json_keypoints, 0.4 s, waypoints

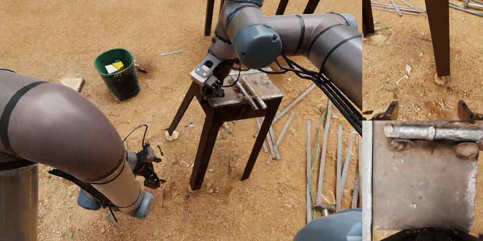R 518 -56 456, -7 22 -97, -96 -29 0, 1. L 420 95 135, 11 -58 -80, -98 -19 0, 87. Camera 78 34 961, 58 -3 -81, -5 -100 0
{"right": {"points": [526.6, -82.9, 572.7, 528.0, -53.4, 455.9, 508.2, -59.3, 456.0]}, "left": {"points": [407.1, 165.5, 231.9, 367.9, 85.2, 135.5, 473.0, 105.7, 135.2]}}

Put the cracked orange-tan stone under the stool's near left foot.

{"right": {"points": [526.2, -82.6, 572.9, 527.9, -53.6, 456.0, 508.4, -59.4, 456.0]}, "left": {"points": [412.7, 183.9, 255.2, 374.3, 105.4, 157.1, 479.2, 127.0, 157.2]}}
